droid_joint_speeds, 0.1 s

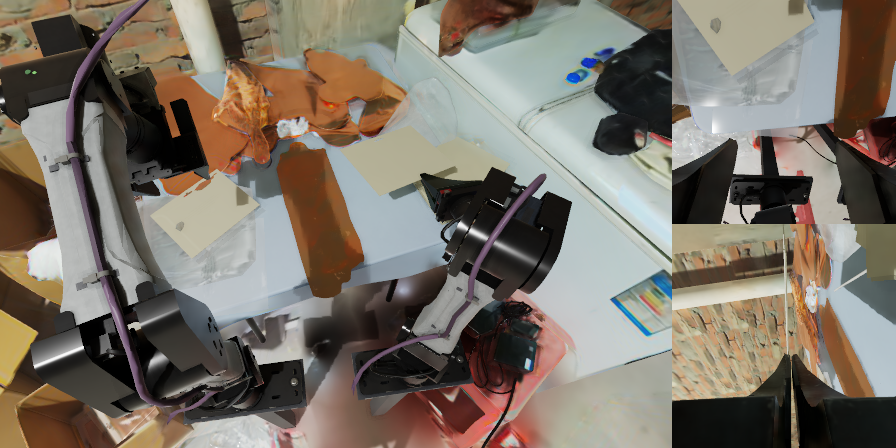R joints -41 98 20 67 -48 84, 342 -249 127, 98 13 -13, -13 2 -99, 1. L joints 17 80 94 -77 12 4, 273 200 280, 50 -6 -86, 14 -98 15, 79. Camera -118 1 717, 53 -6 -84, -13 -99 0

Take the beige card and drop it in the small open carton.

[1.16, -0.47, -0.09, -0.31, 1.14, 0.12, 1.00, 0.29, -0.46, -1.24, 1.42, 0.50, -1.13, 0.22]
